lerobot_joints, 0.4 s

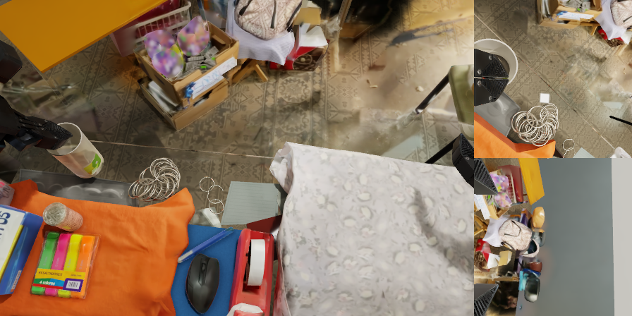R joints 0 -11 -32 -146 -4 66 45, 482 -336 250, 93 26 -26, 27 -96 1, 103. L joints -16 74 1 -117 20 68 -69, 438 399 163, 29 -34 -90, -75 -67 1, 1. Camera 169 40 750, 40 4 -91, 9 -100 0
{"right_j1.pos": -0.1, "right_j2.pos": -11.1, "right_j3.pos": -31.7, "right_j4.pos": -146.2, "right_j5.pos": -4.2, "right_j6.pos": 66.2, "right_j7.pos": 45.3, "right_grip.pos": 100, "left_j1.pos": -15.5, "left_j2.pos": 74.2, "left_j3.pos": 1.4, "left_j4.pos": -116.7, "left_j5.pos": 20.1, "left_j6.pos": 67.9, "left_j7.pos": -68.8, "left_grip.pos": 1}

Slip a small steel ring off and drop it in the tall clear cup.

{"right_j1.pos": -0.1, "right_j2.pos": -11.1, "right_j3.pos": -31.7, "right_j4.pos": -146.2, "right_j5.pos": -4.2, "right_j6.pos": 66.2, "right_j7.pos": 45.3, "right_grip.pos": 100, "left_j1.pos": -15.8, "left_j2.pos": 74.3, "left_j3.pos": 0.9, "left_j4.pos": -116.7, "left_j5.pos": 19.9, "left_j6.pos": 68.0, "left_j7.pos": -68.8, "left_grip.pos": 49}
